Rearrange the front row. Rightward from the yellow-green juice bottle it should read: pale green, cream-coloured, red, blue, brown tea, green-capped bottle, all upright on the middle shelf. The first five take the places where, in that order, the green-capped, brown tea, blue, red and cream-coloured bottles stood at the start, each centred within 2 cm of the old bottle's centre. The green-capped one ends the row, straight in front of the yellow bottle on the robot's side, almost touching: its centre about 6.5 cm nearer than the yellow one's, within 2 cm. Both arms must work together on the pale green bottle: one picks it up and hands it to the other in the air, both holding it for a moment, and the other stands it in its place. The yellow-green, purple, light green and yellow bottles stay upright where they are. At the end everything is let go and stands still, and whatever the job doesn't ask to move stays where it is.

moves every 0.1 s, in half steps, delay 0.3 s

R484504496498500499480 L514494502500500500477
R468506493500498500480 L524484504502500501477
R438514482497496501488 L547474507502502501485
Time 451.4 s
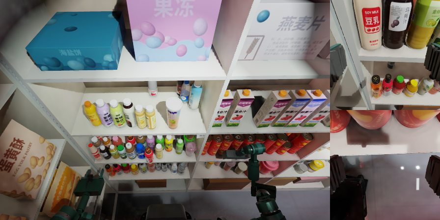C552 R612796369501596526600500497080e629774307 L379793348499536593600496503080e382774207

R413522474493496501500 L564470508501504503495e519512517
R391518471495494502500 L571466511e517514522
R380514471499492502500e435510500 L571464511501504503500
R374502475506492501500e435506500 L573462512501504503500
R377490478511492500500 L573466512502504501500
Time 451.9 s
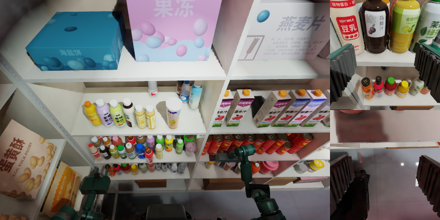C552 R597801363501598522600499499062e620777307 L393789350502537593600496500059e387776210

R377482483514492502500 L571466511502504501500e519518536
R374478484516490503500 L573464512e512522544
R379474488518490503500 L573464512501504503500
R377470493520488504500 L573464512502504501500
R383468498523488503500e447484508 L571466513502504501500
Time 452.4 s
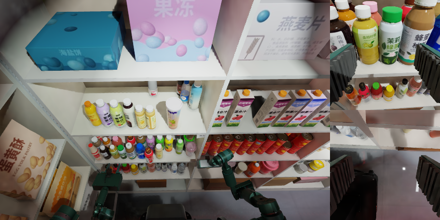C552 R565801356500596528600499506062e601778306 L414779353505536593600498495059e396780219

R384464503526486505500e452482510 L573466513e527518559
R388460507528484505500 L573466513502502501500e518520566
R388460507530484506500 L570464514503504503500
R390458508530484506500 L553472509
R392456509529484508500 L536480507e506510546
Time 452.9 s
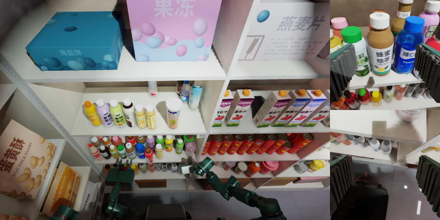C552 R533794355493588547599499517062e585776306 L435770356509536593600499491059e406784232

R397452506535486510500e475484509 L514492504e477516549
R402450502536486513500e484484513 L498496504
R409448498538484514500 L495500502
R416446499541486515500 L495500502e469512532
R429450498539488515500 L493500501e458514543
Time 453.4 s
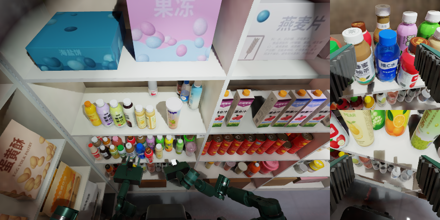C552 R505783357479570568595499530062e575773305 L447765358511535593599501489059e409786244

R439452496535490515500 L493498501
R457464495526492511500
R475476498517494507500e503492514 Le465510542
R487488501509498504500e502492516 Le465510542
R497494503
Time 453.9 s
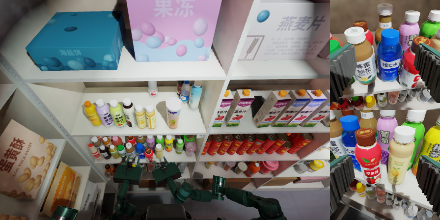C552 R486770356463540584591499540062e573772304 L446765358510535593599500489059e405788248

R499496502
R499496502
R501496503
hold
hold
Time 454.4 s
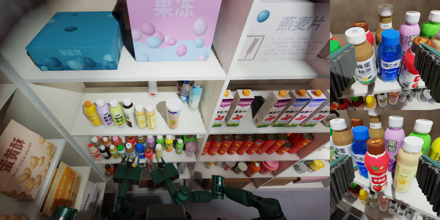C552 R482769355461534586591499542062e573772305 L446766358509535593599501490059e403789252

hold
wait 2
L505504515
L508508527
L515516552e485502561
L522522572e483502580
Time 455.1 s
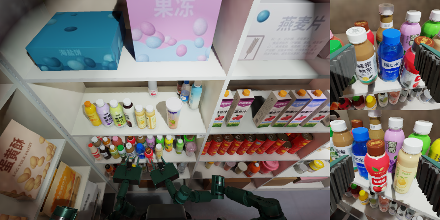C552 R482768355461534586591499542062e573772305 L446766358510535593599501490059e402789254

L517520577
L513520571
L508520562
L507518555e482494549
L505514544e479494543
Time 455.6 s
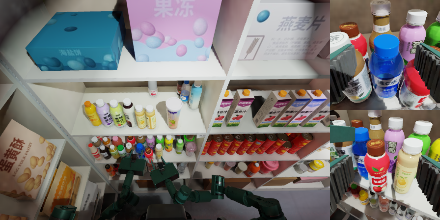C552 R482768355461534586591499542062e573772305 L451771375510535593599500490059e400789269

L501510538
L503506519
hold
hold
hold
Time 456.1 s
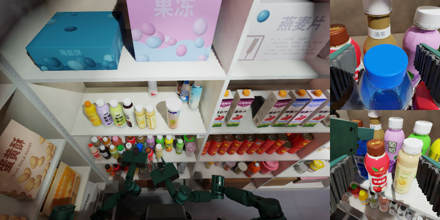C552 R482768355461534586591499542062e573772305 L452775386509535593599501490059e398787278

L500500500500502500460
L500500500500502500460
L498500499500500500466
L500500500500500500474
L500500500500500500474
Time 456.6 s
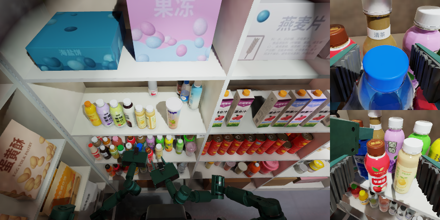C552 R482768355461534586591499542062e573772305 L452775386510535593599501489046e398787279

L500500500500500500475
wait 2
L500484500
L498470499
L495478487
L490486476
L487494460e484506480
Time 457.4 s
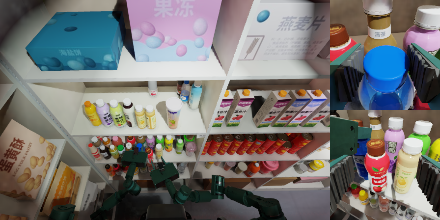C552 R482768355461534586591499542062e573772305 L451774386510536593599501489042e398787279

L487498449500498500490e481506472
Re501492513 L486500435500494500490
Re501490513 L489500428500494500490
L495500439500494500490
L497500455
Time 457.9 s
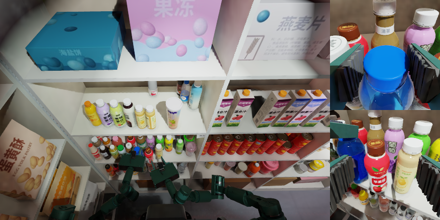C552 R482768355461534586591499542062e573771305 L448772376508536593600501491042e396788274

R486504513 L476498470501494498490
R470508529 L450500481500492500490
R451514553 L425500488502492501490e446504484
R437520571 L407498493502494501490e432502480
R451520570 L423498498
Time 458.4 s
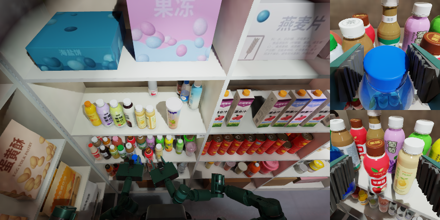C552 R481769358461534586591498542062e572770307 L444772363504536593600500496042e395789264

R467520562 L449500498
R476518551e490474524 L478500500
R480516542e491474522 L496498500e508500492
R488506523 Le512502492
R498500506
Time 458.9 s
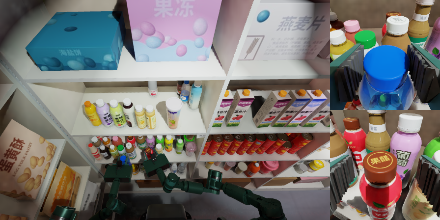C552 R470775375461534586591498542062e566765310 L427772362500536593600501499042e383790259

hold
hold
hold
hold
hold
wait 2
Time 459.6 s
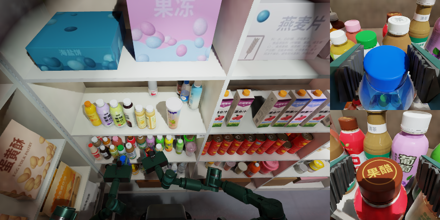C552 R467777379461534586591498542062e565762313 L427772362501536593600501499042e383790258

R500498500500500500460
R500500500500500500460
R500500500500500500464
R500500500500500500473
R500500500500500500474
R500500500500500500474
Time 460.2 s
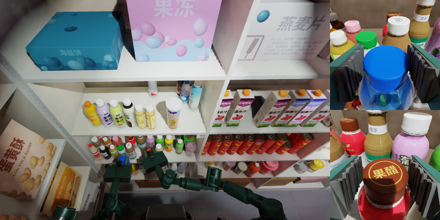C552 R467776378461534586591499542043e565761313 L427771362501535593600501499042e383790258

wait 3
R500484500
R499470502
R489476506500498500490
R476484511500496500490
R456494522500486500490
R438496533502476501490
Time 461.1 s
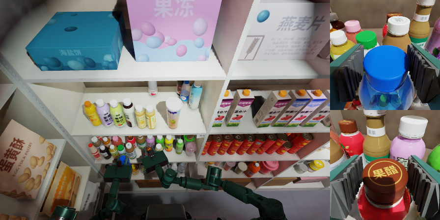C552 R467774379461535585591499541043e565760314 L427771362501535593600501499042e383790258

R438496533502478501490
R444496530500482500490e485458526
R464504519500490500490e487470516
R483510510
R492518503
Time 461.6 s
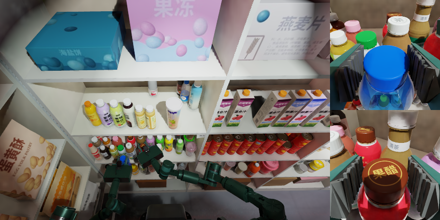C552 R455774386449535579584499555043e562754318 L427771362501535593600501499042e383790258

R496520498
R498512499
hold
hold
hold
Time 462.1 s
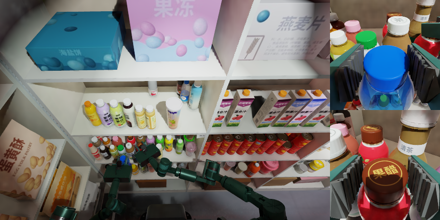C552 R451776388447534577582498557043e560751319 L427771362501535593600501499042e383790258

R500500500499498502514
R500500500499498502510
R500500500500500500506
hold
hold
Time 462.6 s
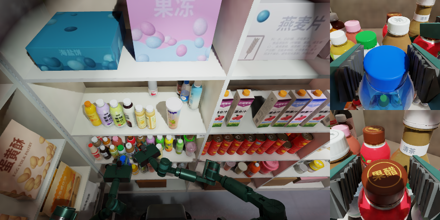C552 R450776387445534577581499558053e560751319 L427771362501535594600501499042e383790258

hold
R511494485
R521486470
R541480450
R557476437
R577482446501508498500 L517500501e528502495
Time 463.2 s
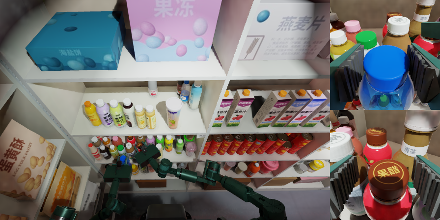C552 R451774384445533577581500558053e563753319 L427771362501535594600501499042e384790258

R592486458501512498500 L536500502e545502497
R611488464500516500500 L571500502499504497490
R624488464500518500500 L601500504500508500490
R623490465498518499500 L617498506500514500490
R619490466498518499500 L622496509500518500490
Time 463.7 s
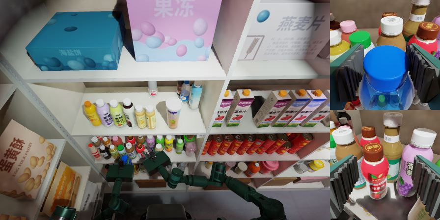C552 R470769371450533580585499553053e574760320 L432772362501536593600501499042e389790258

R589494479500514500500 L601496513501516498490
R562500492500510500500 L581496515501512498490e522492551
R532504507 L550498530500510500490e504492562
R509508519 L531498546500510500490
R502506516 L519498562500506500490
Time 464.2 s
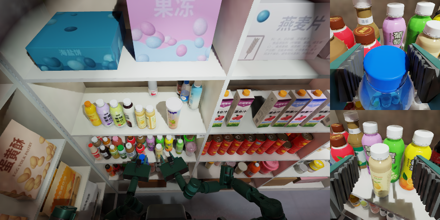C552 R498766364463534586592500540053e586766318 L460772364513536593599501486042e403788265

R502502505 L517498572500504500490
L509504551e485490555
L504512526e479494534
L501520509
L499522502
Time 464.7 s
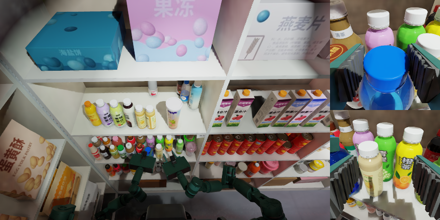C552 R501767366464534587592499538053e589767319 L467772378518536591598501480042e404786279

Re498490510 L500514500
Re498490510
hold
hold
hold
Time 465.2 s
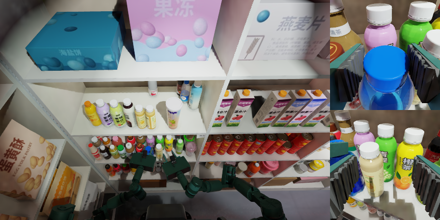C552 R501767366464534587592500539053e589766319 L468775380519535592598501480042e401786283

R500500500500500500507 L500500500500500500518
R500500500500500500507 L500500500500500500518
L500500500500500500514
hold
hold
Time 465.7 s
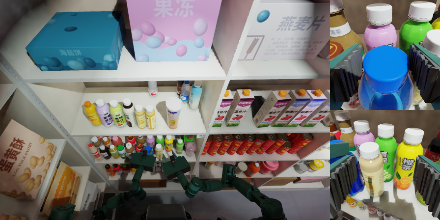C552 R501767366464534587592500539058e589766320 L468775380518535592598501480051e401786283

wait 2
L495494485
L494490469
L487484449
L482478436
R481506509 L473482447500494500500
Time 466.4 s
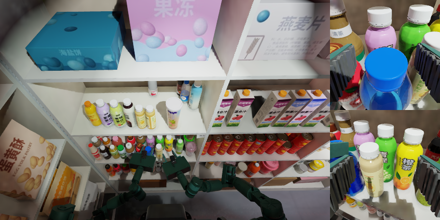C552 R501767366464534587592500539059e589765320 L467774377519535592598501480059e400786280

R464510519e473488506 L465486465500490500500
R447512532e465486505 L444488483500482500500e495502496
R438516543 L429488494500476500500e495500502
R452520551 L416486497500472500500
R469520557 L408488498500468500500
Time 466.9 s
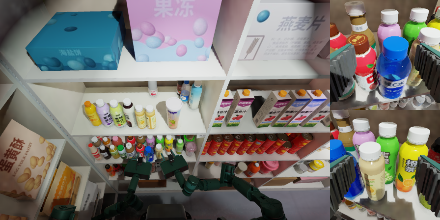C552 R495770371465534587593499538059e586764321 L458769366512535593599501487059e400788274

R478518552 L422492504500474500500
R481516544 L441496510500480500500
R490510524 L466502518500488500500
R498500506 L480506526
L493506517e486498522
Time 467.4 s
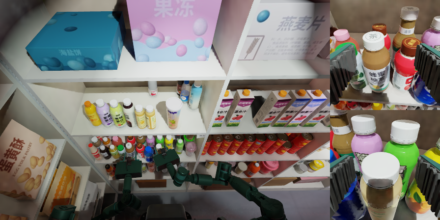C552 R486775384465534587593499538059e581761322 L437766366489535593599501512059e400788274

L498502504e491498516
hold
hold
hold
R500500500500500500460 L497506518
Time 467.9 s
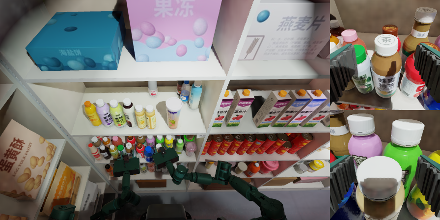C552 R486775385464534587592499538059e581761322 L434767370487534593599501514059e398788277

R500500500500500500460 L496514535
R500500500500500500465 L492520555
R500502500500500500476 L491524568
R500486500500500500477 L491520557
R500470500500500500477 L493514543
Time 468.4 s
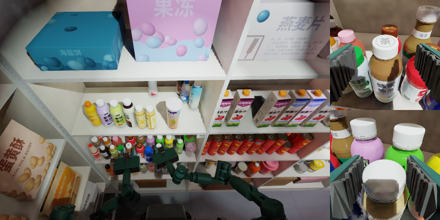C552 R485774385464533587592500538040e580760322 L434769375487535593599501514059e396787279

R513476499500502500490 L497506523
R527486498502504501490 L498500506
R552494496500516500490
R571498496500526500490
R570500493500524500490
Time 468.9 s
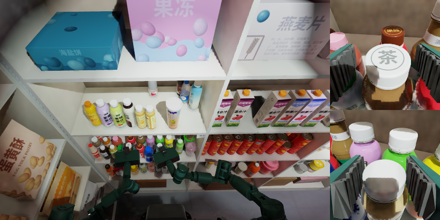C552 R487771384465535587593500537040e581760323 L432773386486535593599501514059e393786284

R566500493502520501490
R543508496502512501490
R522514499e510516487
R509518499
R502524501
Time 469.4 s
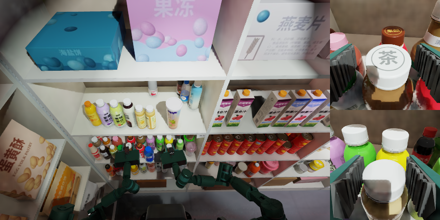C552 R504772382483534592598499519040e583763320 L432773386486535593599501514059e393786284

R499512502
hold
hold
hold
R500500500500500500519 L500500500500500500460
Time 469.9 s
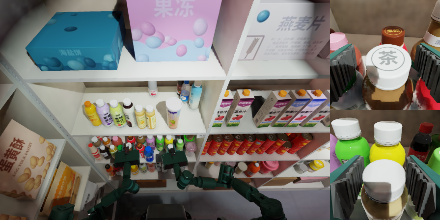C552 R506774383483533593598499519040e585766319 L432773386486535593599501514059e393786284

R501500498500500500519 L500500500500500500460
R501500498500500500513 L502500501500500500466
L500502500500500500474
L500500500500500500475
L500500500500498500475
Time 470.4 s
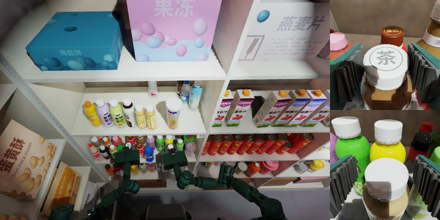C552 R506774383483533593598499519056e585766319 L432773386486535593599501514042e393786284

hold
R503494484
R505488467
R512482446 L500486500
R517478433 L501470498
R529492443502502501500 L504476486
R538504455504504502500 L508486475
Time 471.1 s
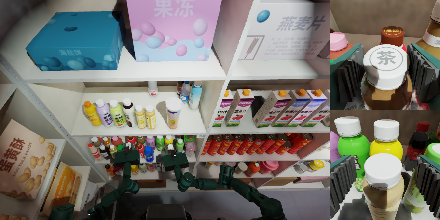C552 R507773378483533593598499518058e586767318 L432773386486535593599501515041e394786284

R561522463508504501500 L511496448500504500490
R584536466513506501500 L517498425
R594544468513508501500 L524500419500508500490
R592542467513506501500 L532500420500510500490
R569532475509504499500 L541500444500512500490
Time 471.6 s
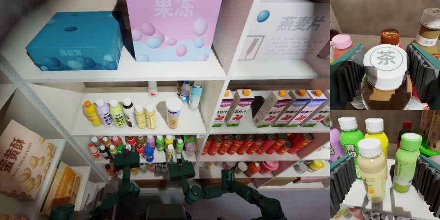C552 R518773365484528595599500516058e591772313 L434769378487535593599501514041e396786282

R544520484504504500500 L546500468500512500490
R523510492 L574498473500516500490
R505504498e502492512 L599498472500518500490
Re495490517 L614498477500522500490
L614498481500522500490
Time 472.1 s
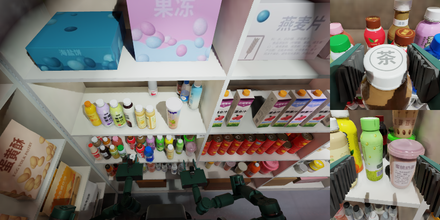C552 R536781358489520597599499511058e607776307 L445770363497536593600501503041e398788272

L608496500500520500490
L598496520502518501490e531484550
L581496539503516499490e519480567
Re496490516 L572494555501516498490
Re495488517 L546494570500512500490
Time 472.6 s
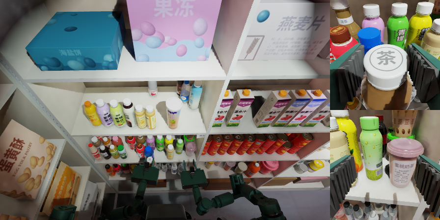C552 R536781358489520597599500511058e607775309 L476770360516536592598501482041e409785277

L529494580502508501490
L507496577
L490496570502504501490e472480562
L489504545e469486548
L492510523
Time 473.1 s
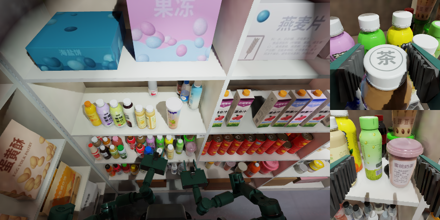C552 R536781358489520597599499511058e607774311 L488770377525536590596501473041e411781291

Re495488517 L497518507
Re494486519 L499522502
L500514500
hold
hold
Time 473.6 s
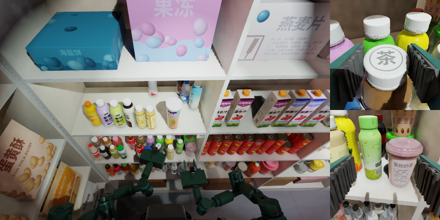C552 R537782358489520597599499511058e607773312 L485773384526536590596501472041e406779297

hold
L500500500500500500515
L500500500500500500515
L500500500500500500511
hold
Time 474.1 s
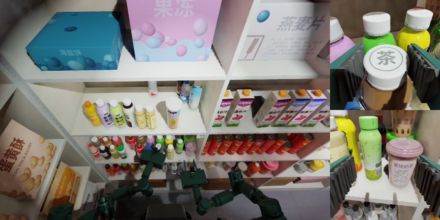C552 R537782358489520597599499511058e606773313 L486773384526535590596501472045e406779297

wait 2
L495494485
L491488470
L487484453
L485480439
L500484448498502499500
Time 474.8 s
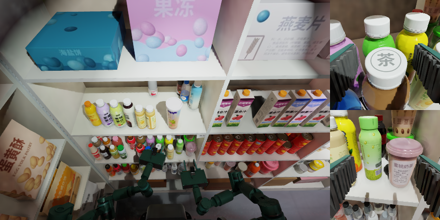C552 R537782358489520597599499511058e606773313 L485771381526535590596500472055e406780296

L515488459498504499500e509498499
L541490470500508500500e518492510
L561494478502510501500
L566498489500510500500
L562502498500508500500
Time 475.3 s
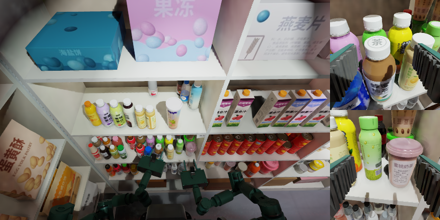C552 R537782358489520597599499511058e606773313 L487767369529535589595501469055e408781292

L541506511
L524508521500502500500e501484533
L512504514e495488528
L502498505
hold
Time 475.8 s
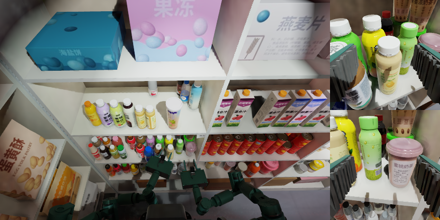C552 R537782358489520597599499511058e606773313 L500768369534535587593500463055e414778295

hold
L506508511
L513514525
L520518541
L525522554
L521518548e501478538
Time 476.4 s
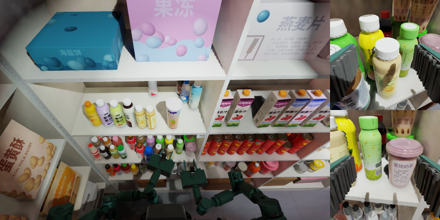C552 R537782358489520597599499511058e606773313 L502770372534535587593501463055e414776299

L515512537e499478534
L507504520
L502500505
hold
hold
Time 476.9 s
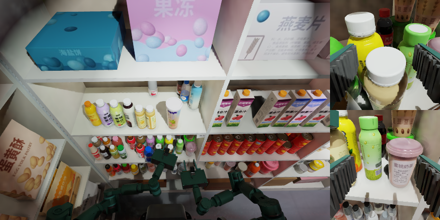C552 R537782358489520597599499511058e606773313 L506774383534535587593501463055e415772305

R500500500500500500509 L500500500500500500460
R500500500500500500509 L500500500500502500460
L500500500500500500469
L500500500500500500477
L501500498500500500477
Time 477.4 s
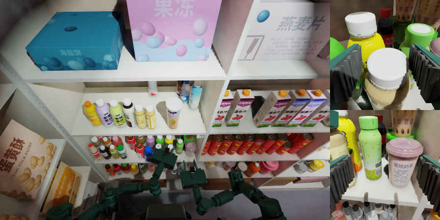C552 R537782358489520597599499511067e606773313 L507774383535535587593500463040e415772305

L498500499500500500477
L500500500
hold
L500486500
L500470500
L495476487
L489486474
R490506498503504499500 L475494446500498500490e486514487
